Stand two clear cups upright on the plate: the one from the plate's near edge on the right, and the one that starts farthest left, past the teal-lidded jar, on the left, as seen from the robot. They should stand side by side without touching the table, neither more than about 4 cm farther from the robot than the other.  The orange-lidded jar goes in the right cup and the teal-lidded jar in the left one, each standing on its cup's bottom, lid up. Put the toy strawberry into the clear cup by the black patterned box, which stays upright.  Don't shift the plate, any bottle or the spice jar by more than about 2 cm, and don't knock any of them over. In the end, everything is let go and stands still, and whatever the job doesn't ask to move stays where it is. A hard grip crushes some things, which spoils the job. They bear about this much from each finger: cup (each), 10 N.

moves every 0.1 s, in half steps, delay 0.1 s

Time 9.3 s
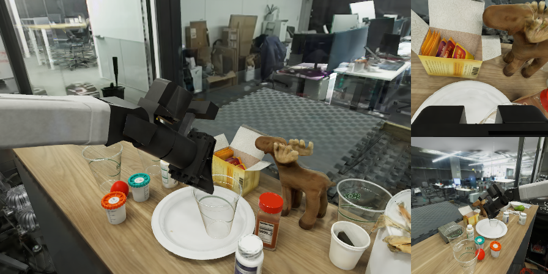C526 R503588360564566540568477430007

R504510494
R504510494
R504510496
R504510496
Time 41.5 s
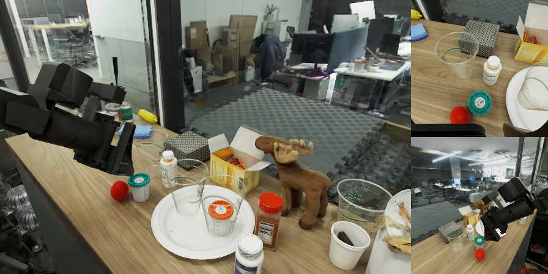C526 R455580369539562568587499451067

hold
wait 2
R514494522
R529488543504500500500
R537510555500500502500
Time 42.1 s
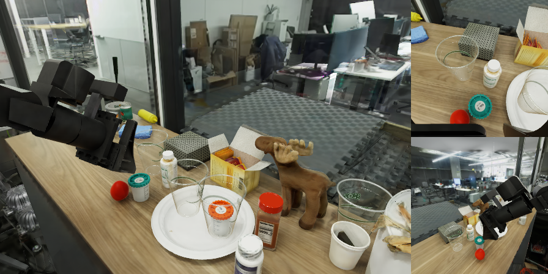C526 R457578373540561569587499451067

R537538551492500506500
R527558538492500506500
R519562528
R512550516
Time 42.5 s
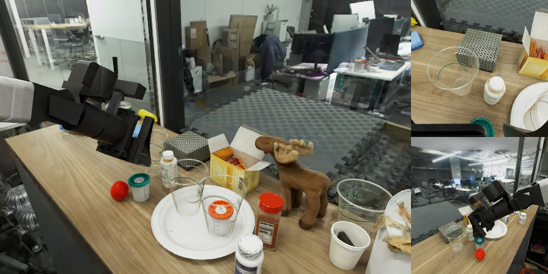C526 R462585381538563567587499451067

R510532514
R502536496496500502500
R494546480492500506500
R492542478492500506500
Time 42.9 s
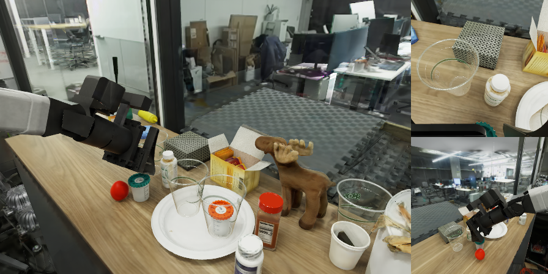C526 R463589383539563567587499451067

R492544476490500506500
R492538478492500506500
R494534480492500506500
R492534480492500506500
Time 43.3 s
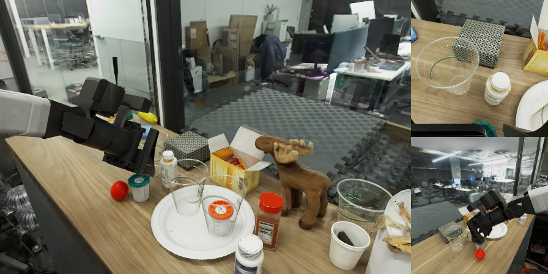C526 R463590383538564567587499451067

R492534480492500506500
R494528482494500504500
R498516490
R500506496
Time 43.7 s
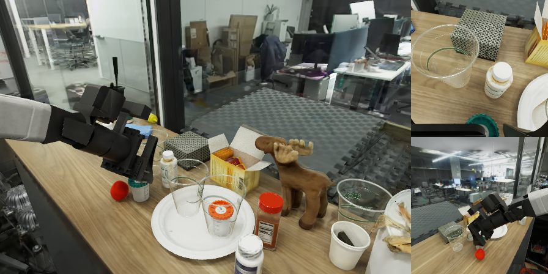C526 R461594380537567564587499451067

hold
hold
hold
hold
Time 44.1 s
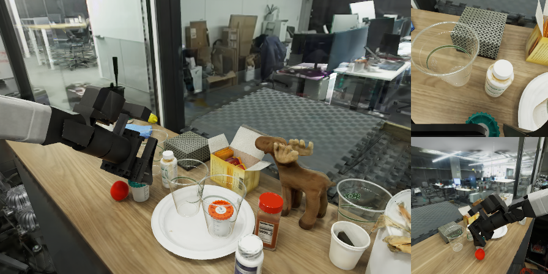C526 R461595380537567565587500451067

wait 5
R500498500500500500495
R500498500500500500495
R500498500500500500493
R500498500500500500493
R500498500500500500493
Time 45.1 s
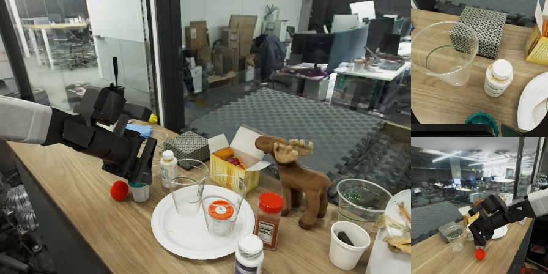C526 R461595380537567565587500451051

R500498500500500500493
R500498500500500500495
R500498500500500500493
R500498500500500500495
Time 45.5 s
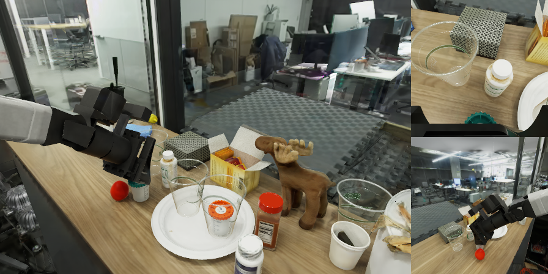C526 R461595380537567565587500451050

R500498500500500500495
R504436508508500496507
R508374516516500490500
R508338516518502490500
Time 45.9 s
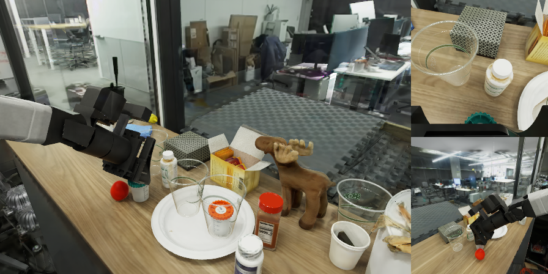C526 R461594379536569563587500451050

R510304520522502488500
R518276512526504486500
R526270500526504486500
R545292471522512486500
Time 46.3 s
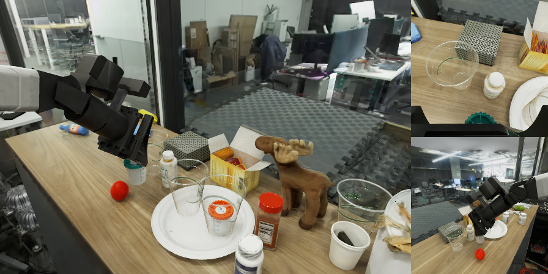C526 R462575379536568563587500450050

R563318449520518488500
R581356426516524488500
R590382416516526488500
R583390420516524486500
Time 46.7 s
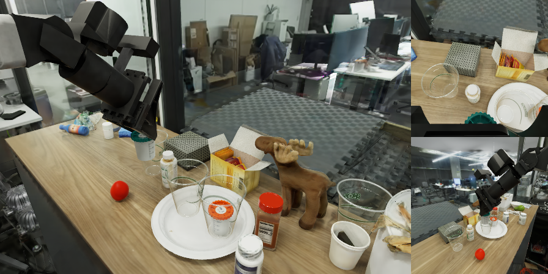C526 R474559369544566561581500441050

R571386429516520486500
R549458461506512492500
R534530491498506500500
R514540506
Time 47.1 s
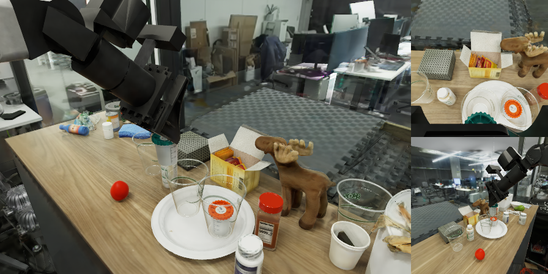C526 R485556359551565557575500433050

R502540506494500504500
R502528506
R502512506
R500506504
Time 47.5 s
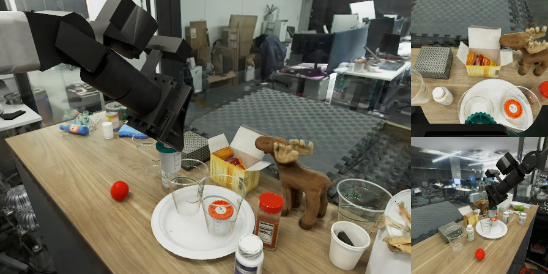C526 R485560360550567556575500433050

R500504504
R500506504
R500504504
R500504504
R500502504
hold
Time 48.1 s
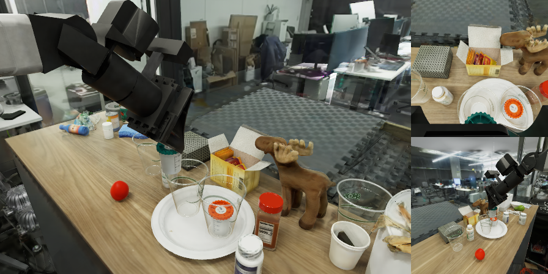C526 R485561360549567555575500433050

hold
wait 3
R512484516504498496500
R525470534508498492500
R535476547510498492500
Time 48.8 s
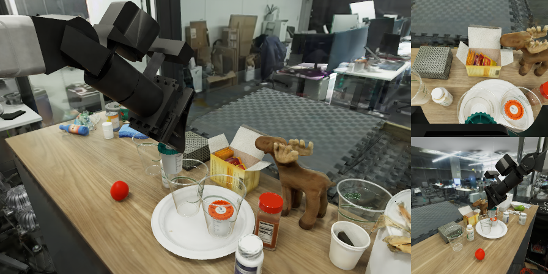C526 R487561362550566556575500433050

R535488551508498492500
R525520542502498498500
R515546530496498502500
R502580514488498508500
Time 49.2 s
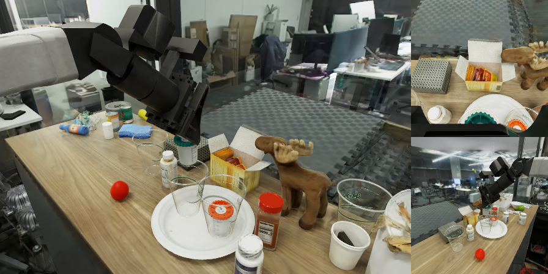C526 R493564369551564558575500433050

R496598506484498512500
R498572508490498508500
R502550512494498504500
R504530512
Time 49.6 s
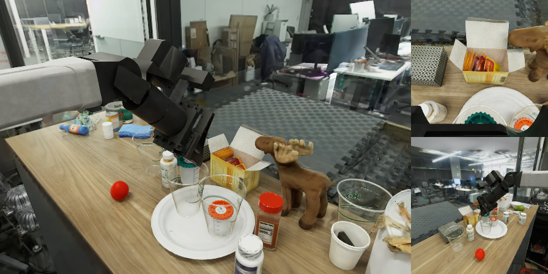C526 R493577370547570554575500434050

R504514512
R504504514502498498500
R504498514502498498500
R498512508498498500500
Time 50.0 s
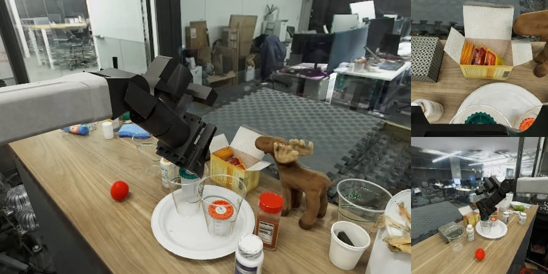C526 R494582371546571552575500434050

R492528498492498506500
R490526494492498506500
R492516500
R496498502
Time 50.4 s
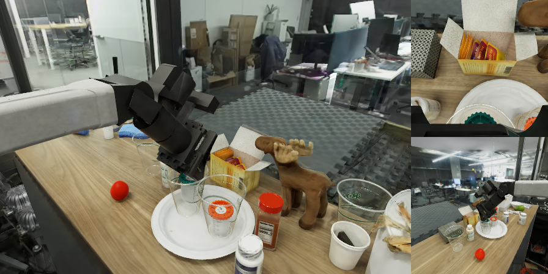C526 R493587370544575550575500434050

R496490502
R496490504
R496492502
R496490504
R498490504
R500490502
